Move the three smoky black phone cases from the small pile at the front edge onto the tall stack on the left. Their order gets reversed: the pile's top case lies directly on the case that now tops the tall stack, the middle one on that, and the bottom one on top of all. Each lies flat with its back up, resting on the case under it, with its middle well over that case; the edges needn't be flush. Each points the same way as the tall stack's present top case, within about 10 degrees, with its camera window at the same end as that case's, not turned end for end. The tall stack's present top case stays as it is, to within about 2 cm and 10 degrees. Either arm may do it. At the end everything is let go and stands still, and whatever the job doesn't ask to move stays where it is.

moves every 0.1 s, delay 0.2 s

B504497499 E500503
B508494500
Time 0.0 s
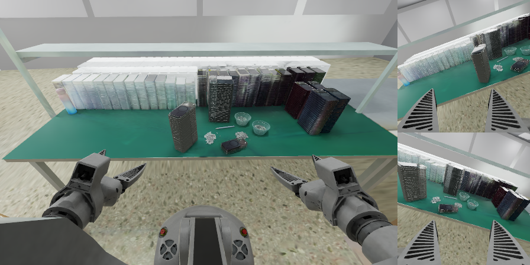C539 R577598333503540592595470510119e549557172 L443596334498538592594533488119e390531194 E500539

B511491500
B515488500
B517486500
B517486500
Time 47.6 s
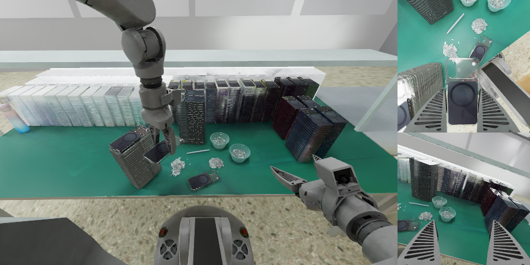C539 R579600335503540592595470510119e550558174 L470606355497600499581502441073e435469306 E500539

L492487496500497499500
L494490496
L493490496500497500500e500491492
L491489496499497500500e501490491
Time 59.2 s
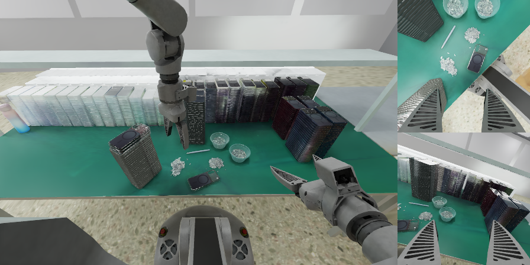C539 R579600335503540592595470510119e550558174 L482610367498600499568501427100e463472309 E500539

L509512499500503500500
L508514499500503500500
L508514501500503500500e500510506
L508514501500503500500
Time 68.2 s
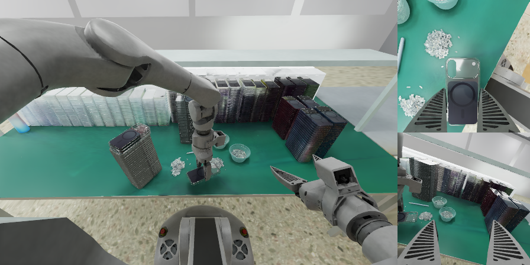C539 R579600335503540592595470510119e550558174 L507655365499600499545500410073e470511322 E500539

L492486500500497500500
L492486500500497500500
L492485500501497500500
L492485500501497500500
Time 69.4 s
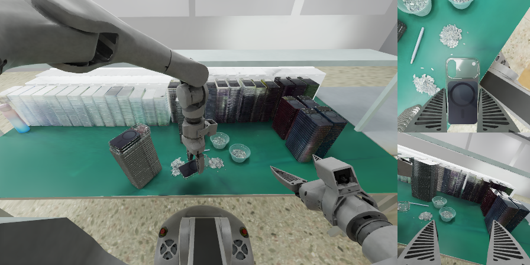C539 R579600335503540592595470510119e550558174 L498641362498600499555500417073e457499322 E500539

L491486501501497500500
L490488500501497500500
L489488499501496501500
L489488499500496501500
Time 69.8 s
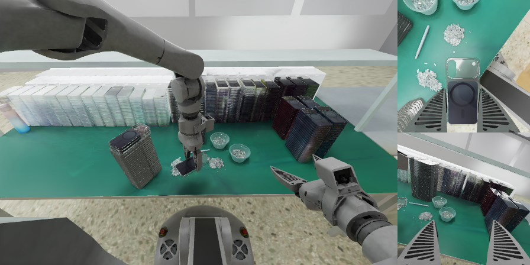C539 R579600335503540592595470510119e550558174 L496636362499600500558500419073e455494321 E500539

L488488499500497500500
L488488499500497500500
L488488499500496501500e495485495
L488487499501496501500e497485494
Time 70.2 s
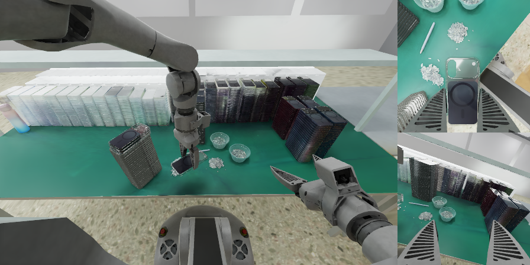C539 R579600335503540592595470510119e550558174 L492631361499600499562500422073e451490319 E500539

L491486501502497500500
L491487501501497500500
L490489500500497500500
L489488499500497500500
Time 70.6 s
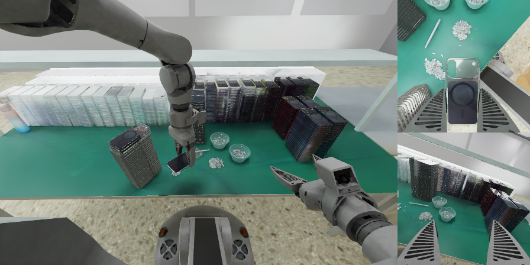C539 R579600335503540592595470510119e550558174 L489627360499600500566501425073e448486318 E500539

L488488499500497500500
L488488499500496501500
L488488498501496501500e496487493
L488488498501497500500
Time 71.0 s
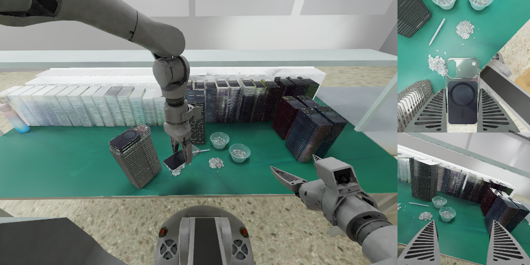C539 R579600335503540592595470510119e550558174 L485622359499600499570500428073e445482316 E500539

L490486501501497500500
L491488500500497500500
L490488499500497500500
L489488498500497500500
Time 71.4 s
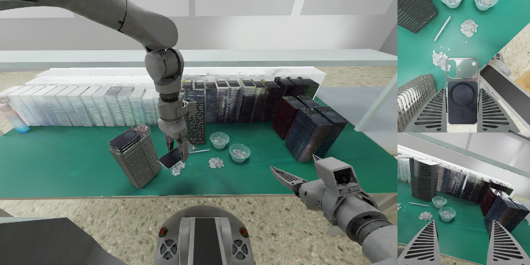C539 R579600335503540592595470510119e550558174 L482618358499600499573500431073e443478313 E500539

L488488498501497501500
L488488498501496501500
L489487499500496500500
L490487500500497500500
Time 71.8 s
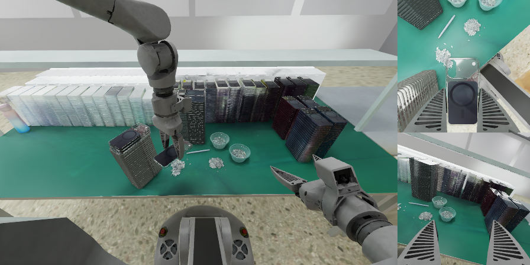C539 R579600335503540592595470510119e550558174 L478613356498600499576501435073e440475311 E500539

L489488498500497500500e498487491
L490489498500497500500e499487491
L492487500501498500500
L491487499501498500500
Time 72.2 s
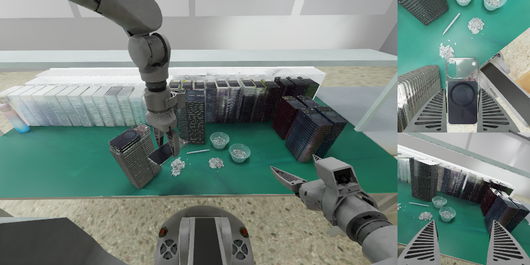C539 R579600335503540592595470510119e550558174 L474609356499600499579500438073e438471308 E500539

L489488498500497500500
L489488498500497501500
L489488498501497501500
L489487498501497500500
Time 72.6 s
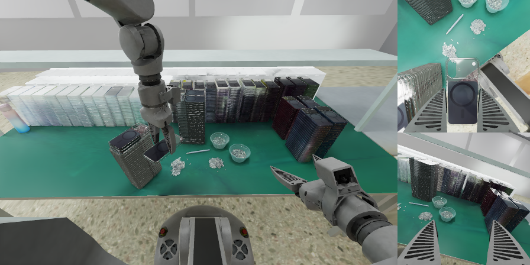C539 R579600335503540592595470510119e550558174 L471604355499600499581500441073e436468305 E500539

L489487498500497500500
L490488498e501490491
L490489499500498500500e501489491
L490487501501498501500
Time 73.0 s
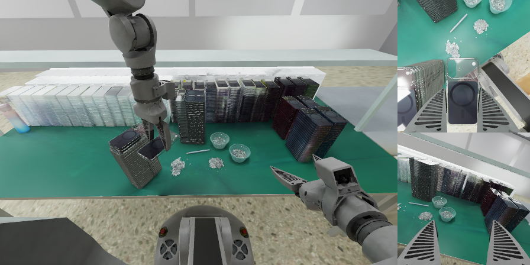C539 R579600335503540592595470510119e550558174 L467600353499600498583500444073e434465302 E500539

L489487500501498501500
L489487498501498500500
L488488498500498500500
L489488497500498500500
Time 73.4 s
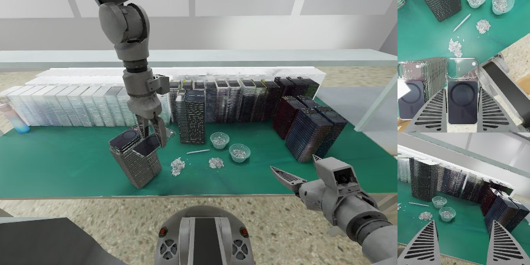C539 R579600335503540592595470510119e550558174 L464595353499600499584501446073e434462299 E500539

L492491499e503491492
L496495500e505493495
L498498503
L497500502
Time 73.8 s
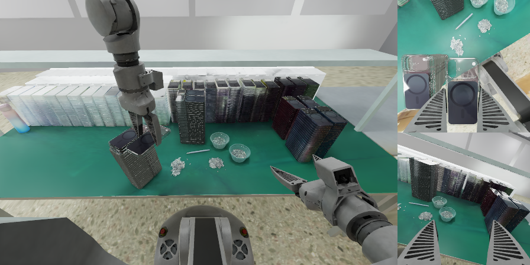C539 R579600335503540592595470510119e550558174 L461592351500600498585500448073e433460296 E500539

L497500502
L497500502
L498500502
L498500501
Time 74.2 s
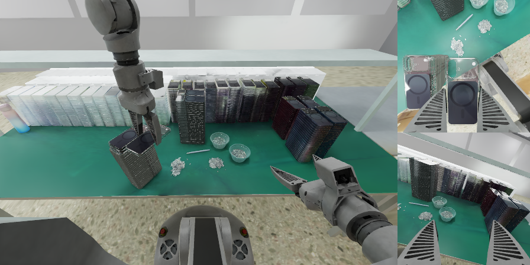C539 R579600335503540592595470510119e550558174 L461592352499600499585500448073e433459296 E500539

hold
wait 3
L495501503
L490501507
L488501508
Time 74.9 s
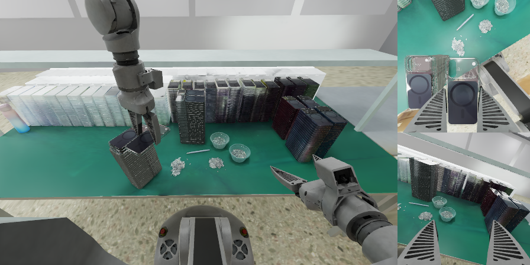C539 R579600335503540592595470510119e550558174 L460592353499600499585501448073e433459296 E500539

L489501507e502501502
L489501507e504500502
L490499509
L490500509
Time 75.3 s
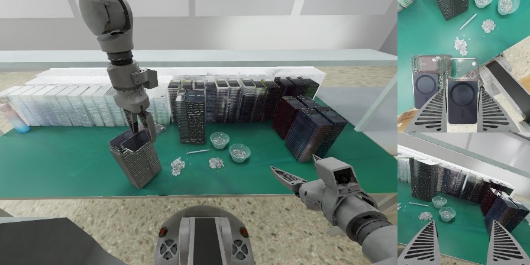C539 R579600335503540592595470510119e550558174 L455592355499600499585500448073e432460297 E500539

L489502507
L489501507e504501503
L489501508e506500502
L488499511
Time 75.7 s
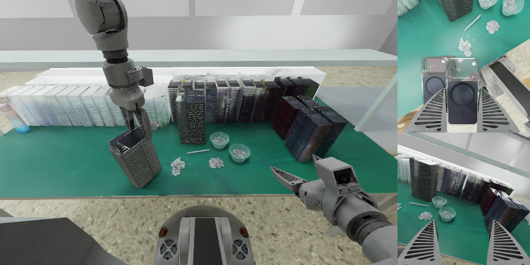C539 R579600335503540592595470510119e550558174 L450593358499600498585500448073e432461297 E500539

L488500510
L488502507500500501500
L492502505e507499502
L493502505e508499502
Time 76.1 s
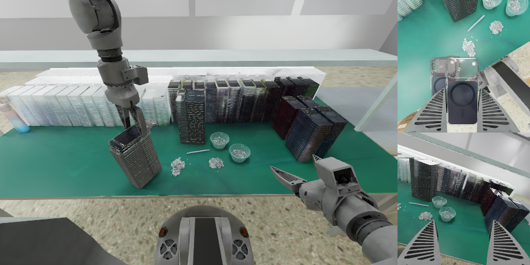C539 R579600335503540592595470510119e550558174 L445593362498600500585502447073e433462298 E500539

L491500509
L490500509
L490502507
L491503506
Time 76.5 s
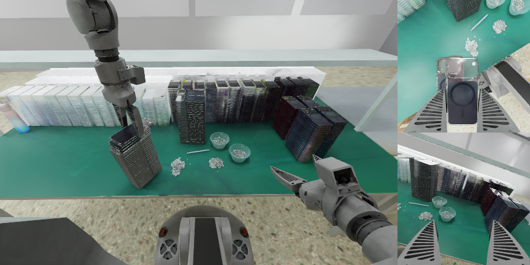C539 R579600335503540592595470510119e550558174 L442593365498600500585502447073e434463299 E500539

L492503505
L493503504
L494502502e504500502
L495504502e504500502
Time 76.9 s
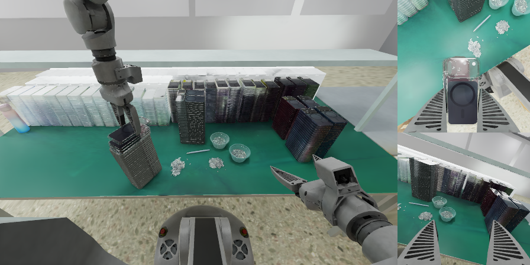C539 R579600335503540592595470510119e550558174 L439593367498600500585502447073e434464301 E500539

L498503505
L497503504
L496504502
L497505502
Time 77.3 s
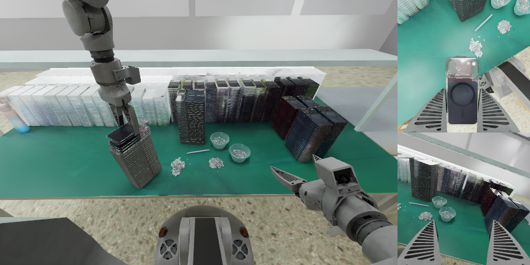C539 R579600335503540592595470510119e550558174 L437595368498600500585502447073e434465301 E500539

L497505502
L496505502
L497503502
L499504501
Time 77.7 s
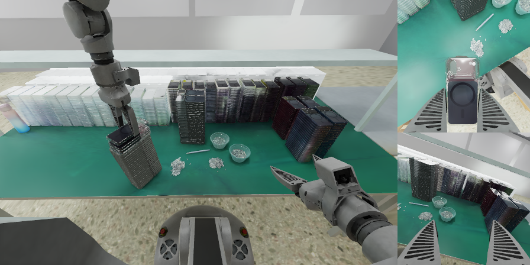C539 R579600335503540592595470510119e550558174 L436596369498600500585502447073e434465302 E500539

L500505500
L500506500
L501506499
L501506498
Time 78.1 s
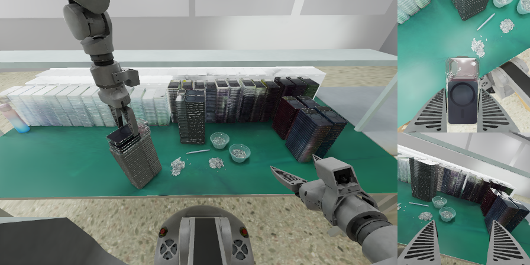C539 R579600335503540592595470510119e550558174 L435597369497600500585502447073e434466303 E500539

L502506498
L502505498
L502504498
L502503498
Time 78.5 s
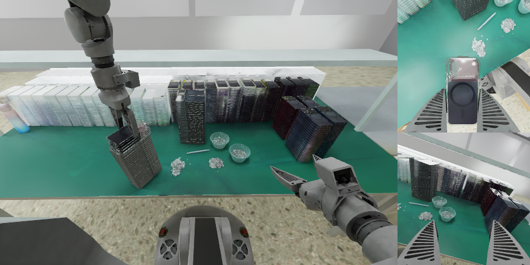C539 R579600335503540592595470510119e550558174 L435599369497600500585502447073e434467303 E500539

L502502498
hold
L501501500500500500529
L500501500500500500529
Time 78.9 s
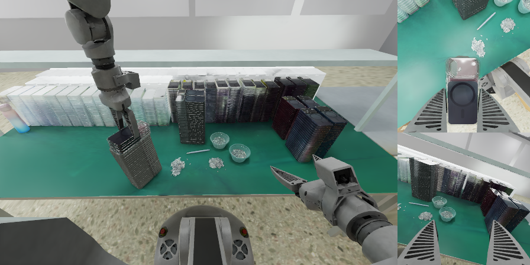C539 R579600335503540592595470510119e550558174 L436599369498600500585502447073e434467303 E500539

L500500500500500500518
hold
hold
hold
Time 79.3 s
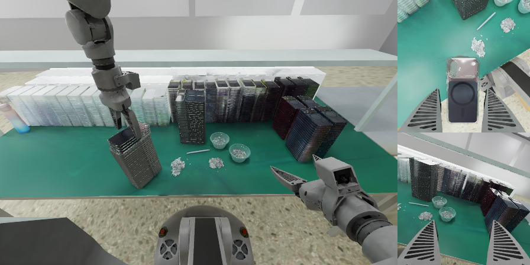C539 R579600335503540592595470510119e550558174 L436599369498600500585502447100e434467303 E500539

hold
L500494500
L500488499
L499483500
L498482502
L498482502
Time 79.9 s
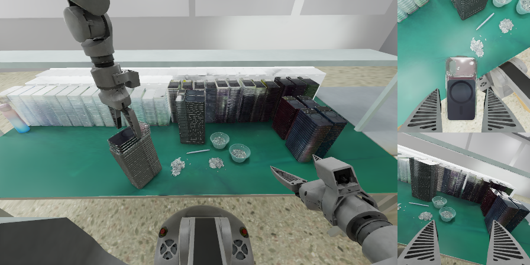C539 R579600335503540592595470510119e550558174 L436596368498600499585501448100e434466302 E500539

L499485503
L500485501
L501484498
L501483496
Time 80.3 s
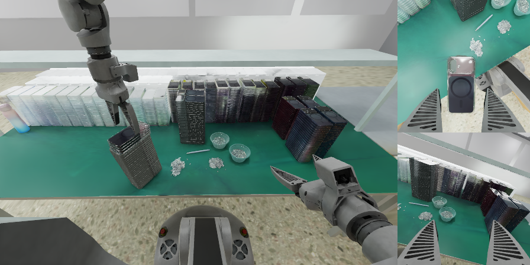C539 R579600335503540592595470510119e550558174 L436591368498600499585501448100e434463300 E500539

L502483495
L503484495
L503484495
L504484495
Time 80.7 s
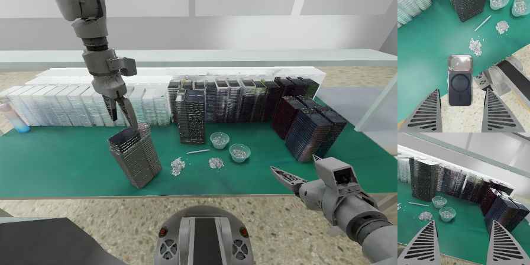C539 R579600335503540592595470510119e550558174 L436586366497600499585502447100e434460297 E500539

L504486496
L504487495
L505486493e507489489
L505485492e507488488
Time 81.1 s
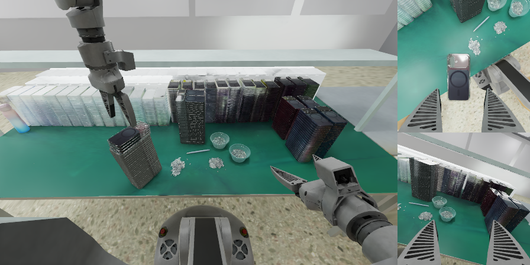C539 R579600335503540592595470510119e550558174 L437581364497600499585502447100e435457294 E500539

L504484494
L504485493
L503489493
L502493496
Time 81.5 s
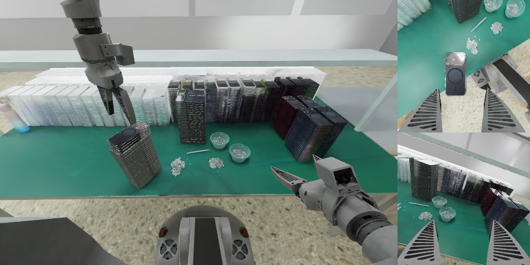C539 R579600335503540592595470510119e550558174 L439576360498600500585502447100e436454291 E500539

L500497499
hold
hold
hold
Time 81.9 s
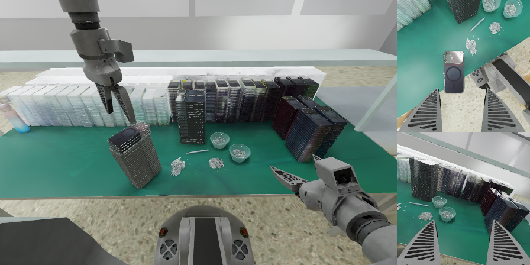C539 R579600335503540592595470510119e550558174 L439575359498600500585502447100e436453289 E500539

hold
hold
hold
hold
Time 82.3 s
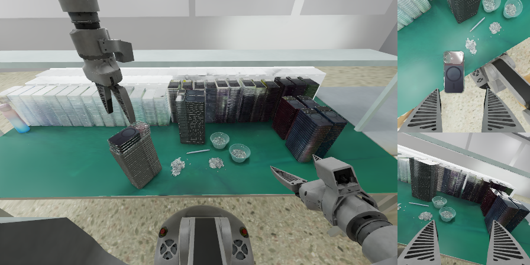C539 R579600335503540592595470510119e550558174 L439574359498600500585502447100e436453289 E500539

hold
hold
hold
hold
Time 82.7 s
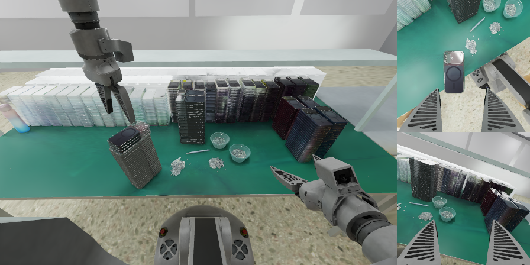C539 R579600335503540592595470510119e550558174 L439574359498600500585502447100e436453289 E500539

hold
hold
hold
hold
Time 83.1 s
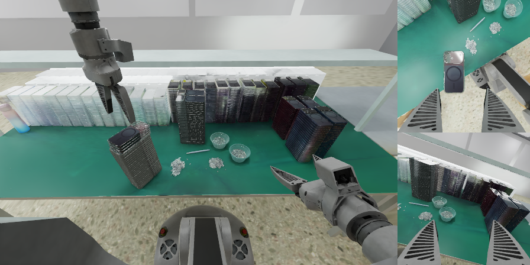C539 R579600335503540592595470510119e550558174 L439574359498600500585502447100e436453289 E500539

done
